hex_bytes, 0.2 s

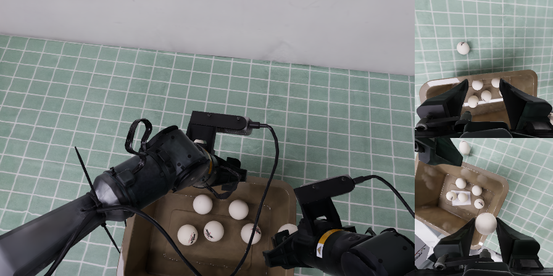R 133 603 70, -21 95 21, 95 15 28, 39. L 3 624 188, 19 96 20, 97 -15 -20, 63. Camera 753, -1 93 38, 100 1 0

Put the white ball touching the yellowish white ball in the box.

8786D68557D37C095FA838E372D87B85382E8325E9
